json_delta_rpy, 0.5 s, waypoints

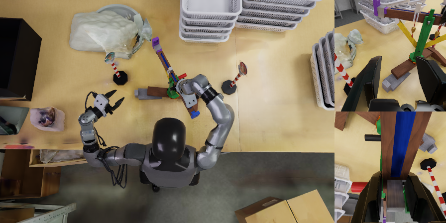R 310 -6 241, 28 21 -94, -55 83 2, 24. L 235 244 275, 75 -61 -25, -63 -78 0, 41. Camera -48 9 1340, 21 2 -98, 10 -100 0

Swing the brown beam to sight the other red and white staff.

{"right": {"position": {"x": 4.6, "y": -7.1, "z": 0.1}, "rotation": {"roll": 0.2, "pitch": 0.1, "yaw": 18.4}, "grip": 0.27}, "left": {"position": {"x": -0.1, "y": 0.0, "z": -0.2}, "rotation": {"roll": -0.1, "pitch": 0.1, "yaw": 0.0}}}
